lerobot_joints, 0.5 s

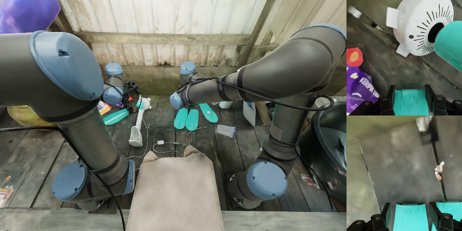R joints -49 -112 -113 -44 90 57, 491 -87 21, 2 -2 -100, -26 -96 2, 66. L joints -83 -102 -128 -40 91 60, 459 268 38, 2 -1 -100, -79 -61 -1, 53. Camera -118 0 765, 59 -2 -81, -1 -100 1
{"right_j1.pos": -48.7, "right_j2.pos": -112.2, "right_j3.pos": -113.3, "right_j4.pos": -44.5, "right_j5.pos": 90.0, "right_j6.pos": 56.7, "right_grip.pos": 75, "left_j1.pos": -82.6, "left_j2.pos": -101.6, "left_j3.pos": -127.6, "left_j4.pos": -39.8, "left_j5.pos": 91.0, "left_j6.pos": 59.8, "left_grip.pos": 60}

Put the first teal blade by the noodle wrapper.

{"right_j1.pos": -48.7, "right_j2.pos": -113.0, "right_j3.pos": -113.3, "right_j4.pos": -44.0, "right_j5.pos": 90.0, "right_j6.pos": 56.7, "right_grip.pos": 51, "left_j1.pos": -82.6, "left_j2.pos": -104.0, "left_j3.pos": -128.6, "left_j4.pos": -36.5, "left_j5.pos": 91.0, "left_j6.pos": 59.8, "left_grip.pos": 83}
